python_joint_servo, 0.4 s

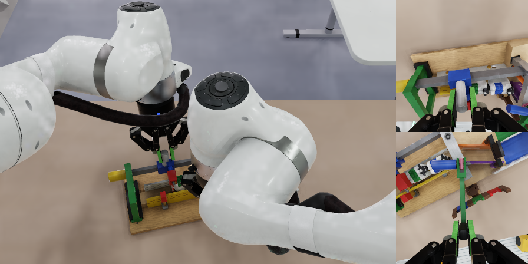R joints 9 -4 42 -120 -2 120 67, 350 6 150, 7 -2 -100, -23 -97 1, 16. L joints -31 9 4 -106 -9 108 -33, 486 113 121, -19 -8 -98, 21 -98 4, 23. Camera -13 47 836, 62 -1 -79, -2 -100 0
right.servo_j([0.159, -0.065, 0.728, -2.098, -0.037, 2.089, 1.178])
right.gripper.move(0.016)
left.servo_j([-0.544, 0.164, 0.064, -1.847, -0.164, 1.887, -0.578])
left.gripper.move(0.023)

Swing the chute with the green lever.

right.servo_j([0.169, -0.102, 0.764, -2.189, -0.154, 2.204, 1.295])
right.gripper.move(0.000)
